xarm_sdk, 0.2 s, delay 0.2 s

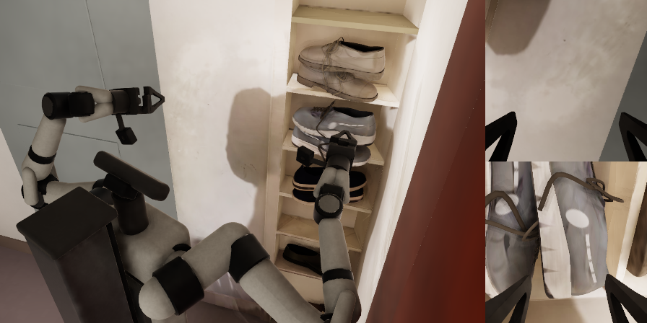R 586 -202 102, 94 33 3, -2 -3 100, 65. L 320 256 199, 93 1 -36, -13 94 -31, 89. Base. Camera -315 -543 736, 64 48 -60, 60 -80 0
right.set_servo_cartesian([586.2, -202.1, 101.7, 88.4, -1.4, 109.1])
right.set_gripper_position(614)
left.set_servo_cartesian([320.2, 256.3, 198.6, -139.3, 61.7, -135.0])
left.set_gripper_position(843)
base.move(0.0, 0.0, 0.0)

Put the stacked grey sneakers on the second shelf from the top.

right.set_servo_cartesian([573.2, -187.8, 138.2, 90.2, 0.6, 114.1])
right.set_gripper_position(628)
left.set_servo_cartesian([320.2, 256.2, 198.8, -139.5, 61.7, -135.2])
